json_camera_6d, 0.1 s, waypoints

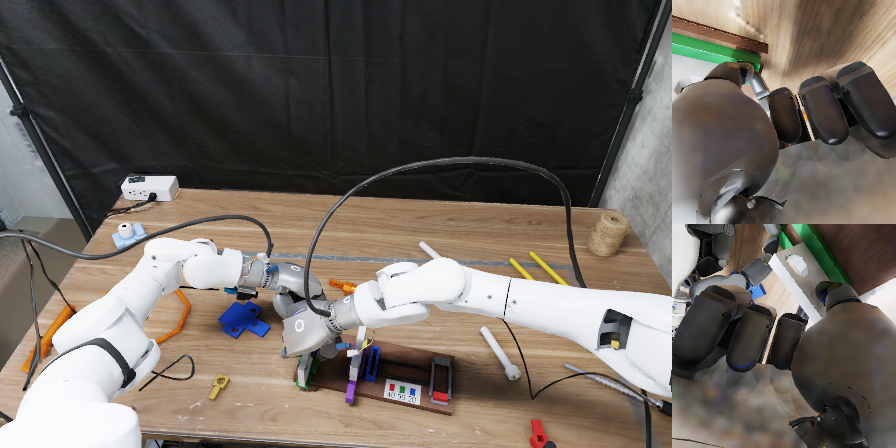R -56 254 889, 3 35 94, 98 15 -9, 10, tips -66 -153 227, -66 -170 227, -31 -138 134, -12 -143 127, 7 -146 125. L -45 222 963, 17 90 39, 72 -38 57, 0, tips -44 166 213, -46 173 215, -18 147 127, 0 152 117, 17 159 112. Camera 836, 1 -75 -66
{"right": {"position": [-0.056, 0.254, 0.889], "rotation": [0.178, -0.925, 0.337, 0.983, 0.155, -0.094], "gripper": 0.010, "thumb": [-0.066, -0.153, 0.227], "index": [-0.066, -0.170, 0.227], "middle": [-0.031, -0.138, 0.134], "ring": [-0.012, -0.143, 0.127], "little": [0.007, -0.146, 0.125]}, "left": {"position": [-0.045, 0.222, 0.963], "rotation": [-0.668, -0.190, 0.719, 0.725, -0.385, 0.572], "gripper": 0.000, "thumb": [-0.044, 0.166, 0.213], "index": [-0.046, 0.173, 0.215], "middle": [-0.018, 0.147, 0.127], "ring": [0.000, 0.152, 0.117], "little": [0.017, 0.159, 0.112]}}

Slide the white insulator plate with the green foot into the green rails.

{"right": {"position": [-0.052, 0.249, 0.896], "rotation": [0.187, -0.923, 0.337, 0.982, 0.162, -0.100], "gripper": 0.000, "thumb": [-0.067, -0.152, 0.227], "index": [-0.066, -0.170, 0.227], "middle": [-0.031, -0.138, 0.134], "ring": [-0.012, -0.143, 0.127], "little": [0.007, -0.146, 0.125]}, "left": {"position": [-0.049, 0.234, 0.963], "rotation": [-0.669, -0.191, 0.718, 0.729, -0.359, 0.584], "gripper": 0.000, "thumb": [-0.044, 0.166, 0.214], "index": [-0.046, 0.172, 0.215], "middle": [-0.018, 0.147, 0.127], "ring": [0.000, 0.153, 0.117], "little": [0.017, 0.159, 0.112]}}
